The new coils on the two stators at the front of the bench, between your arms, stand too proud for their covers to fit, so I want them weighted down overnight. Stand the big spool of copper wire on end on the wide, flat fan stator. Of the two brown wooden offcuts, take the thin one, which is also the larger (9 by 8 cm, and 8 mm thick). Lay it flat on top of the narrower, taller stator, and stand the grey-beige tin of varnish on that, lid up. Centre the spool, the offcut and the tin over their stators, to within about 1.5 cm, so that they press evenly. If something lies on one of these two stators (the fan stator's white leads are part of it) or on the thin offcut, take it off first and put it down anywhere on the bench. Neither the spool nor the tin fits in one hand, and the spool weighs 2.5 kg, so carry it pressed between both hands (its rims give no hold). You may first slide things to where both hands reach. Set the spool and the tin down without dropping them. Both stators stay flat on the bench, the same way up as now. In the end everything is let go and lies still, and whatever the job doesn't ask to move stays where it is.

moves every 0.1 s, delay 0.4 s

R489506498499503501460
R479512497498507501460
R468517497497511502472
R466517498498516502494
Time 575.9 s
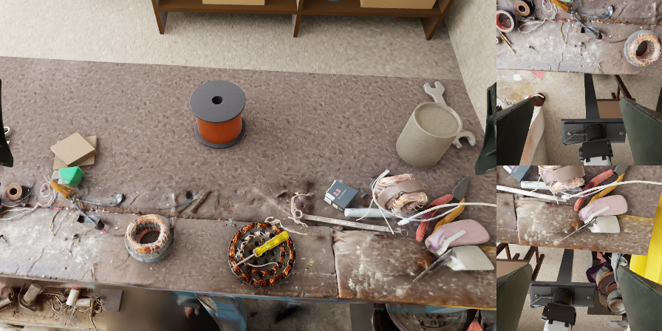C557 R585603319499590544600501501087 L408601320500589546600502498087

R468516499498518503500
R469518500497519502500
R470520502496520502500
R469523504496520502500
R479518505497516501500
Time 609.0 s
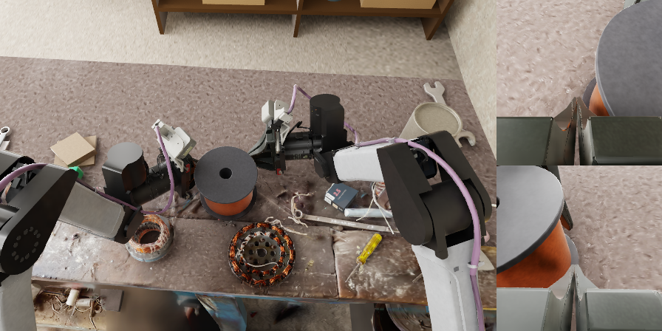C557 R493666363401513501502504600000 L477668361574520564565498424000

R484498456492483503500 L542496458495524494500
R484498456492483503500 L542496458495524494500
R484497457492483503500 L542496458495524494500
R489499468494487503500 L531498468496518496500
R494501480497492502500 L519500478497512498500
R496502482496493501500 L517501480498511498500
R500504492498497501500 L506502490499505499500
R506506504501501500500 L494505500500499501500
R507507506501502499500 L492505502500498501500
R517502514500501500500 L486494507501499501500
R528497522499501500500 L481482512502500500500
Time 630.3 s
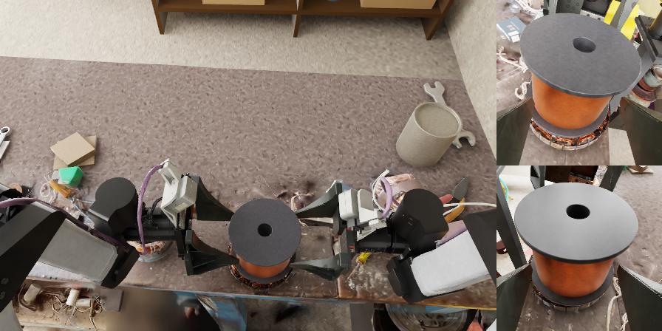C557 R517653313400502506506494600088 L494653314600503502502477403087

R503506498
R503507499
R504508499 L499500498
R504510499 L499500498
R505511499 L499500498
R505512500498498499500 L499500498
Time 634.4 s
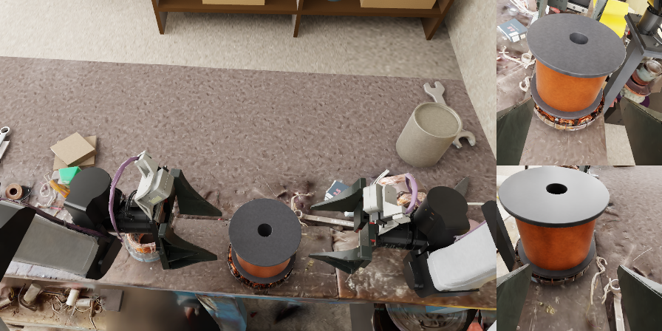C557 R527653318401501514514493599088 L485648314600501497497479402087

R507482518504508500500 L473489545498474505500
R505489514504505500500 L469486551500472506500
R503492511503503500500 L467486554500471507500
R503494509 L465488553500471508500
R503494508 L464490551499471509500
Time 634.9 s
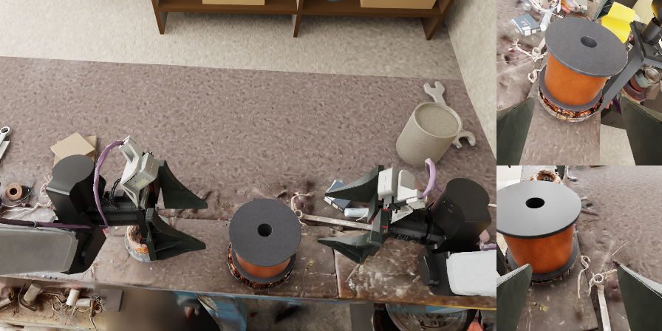C557 R531647322403503526526495597088 L479645317600505506507468406087

R502494507 L463492549498472511500
R501496505 L461492549497472511500
R500498502 L459492549498472512500
L457493548498472513500
L457495547496472513500
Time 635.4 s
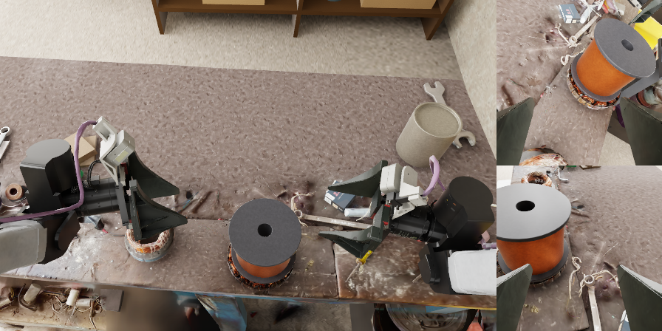C557 R532645324404502529528493596088 L468644327594516529533455417087

L456496546495472513500
L454500545493472513500
L453505544490472514500
L452509544488472514500
L451513543488472514500
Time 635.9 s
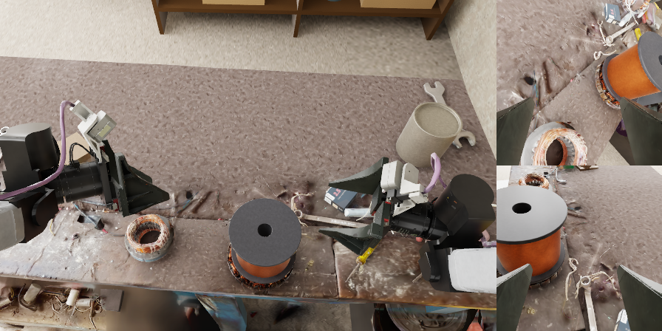C557 R532644325404502529529492595088 L458645335584531544554447434087

L449510541489472514500
L448507539489472515500
L448505539489472515500
L448504538489472515500
L446505537488472515500
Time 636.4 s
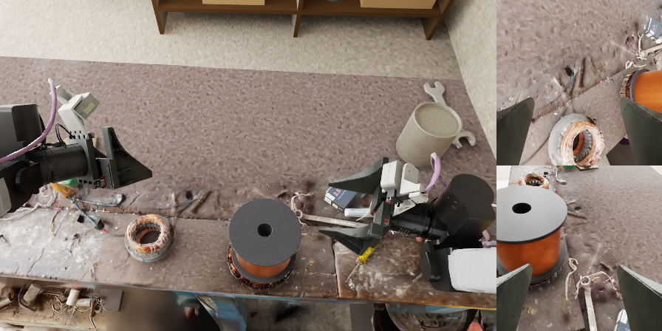C557 R532644325404502529529492595088 L445647345566550556574444462087

L445506535488472516500
L445505535489472516500
L444506533489473516500
L443505532488473516500
L442506531488473516500
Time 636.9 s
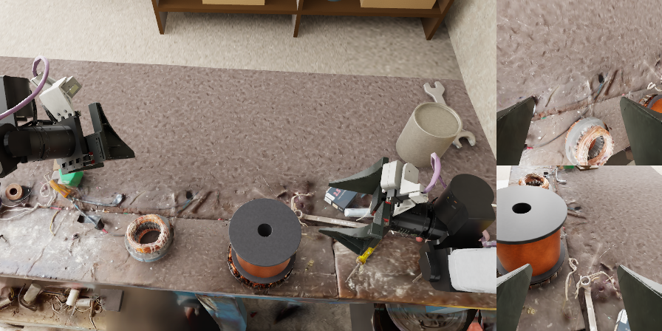C557 R532644325404502529529492595088 L433648354546567558585448492087

L443505530488473517500
L443505529488473517500
L444509527488474518500
L445513524487475518500
L447518521486475518500
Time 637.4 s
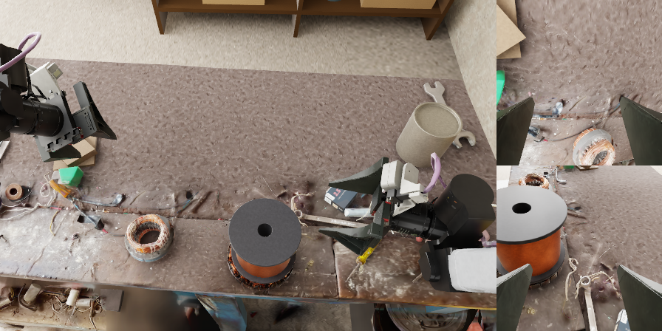C557 R532644325404502529529492595088 L421649362528581552588457519087

L448520520486476518500
L455515515491481516500
L460516513493483516500
L464515509493484515500
L466516509494485515500
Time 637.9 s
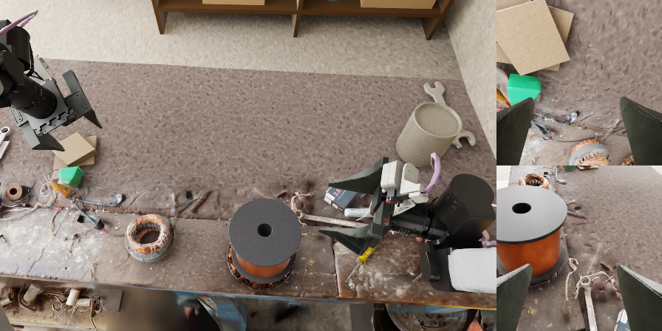C557 R532644325404502529529492595088 L409653370507593536584475548087

L469517507494486514500
L471513505495489513500
L473511505496490513500
L474511504496490513500
L475512503496490513500
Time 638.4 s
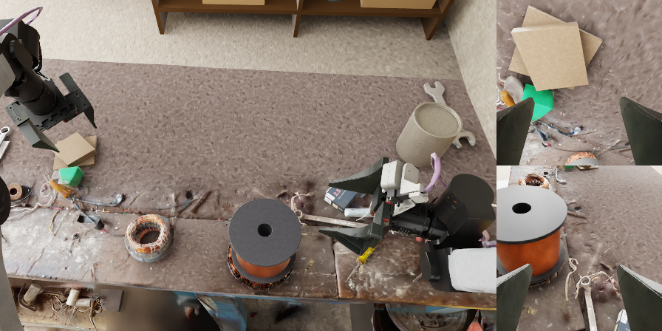C557 R532644325404502529529492595088 L404658373497596526578486561087

L475513503496491513500
L476512502496492512500
L477508503497493512500
L479505502498494511500
L479504503499495511500
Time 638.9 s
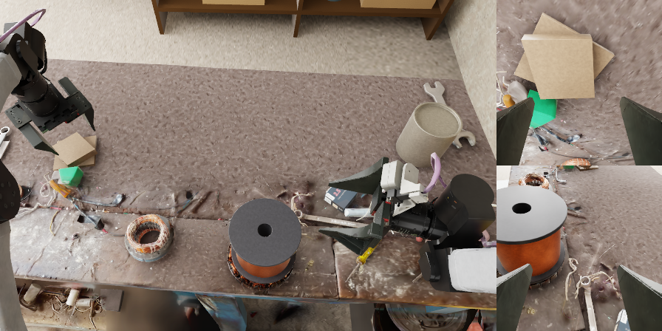C557 R532644325404502529529492595088 L401662374491598520573493568087

L480504502499496511500
L480504502499496511500
L481504501498497510500
L484503500499498508500
L488501499499498507500
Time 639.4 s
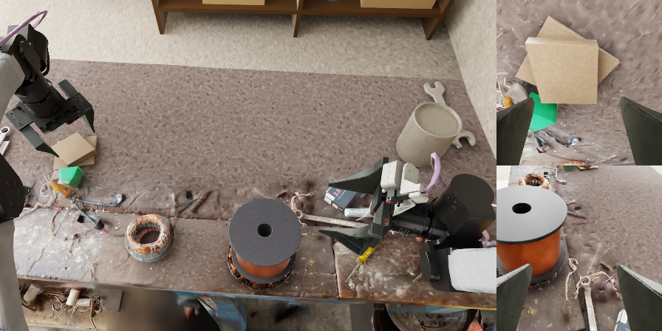C557 R532644325404502529529492595088 L401664374489598517570495571087

L492500499499499505500
L495500499
L497500500
hold
hold
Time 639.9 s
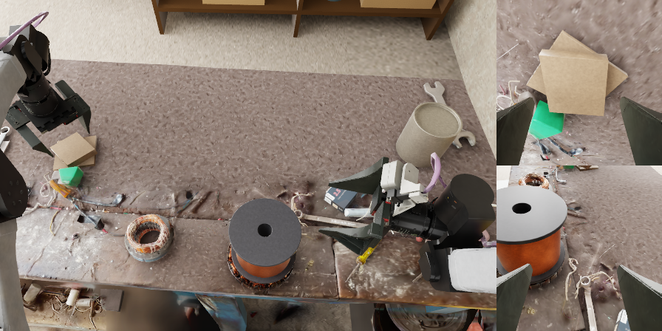C557 R532644325404502529529492595088 L397665374482597516569501572087

hold
hold
hold
hold
hold
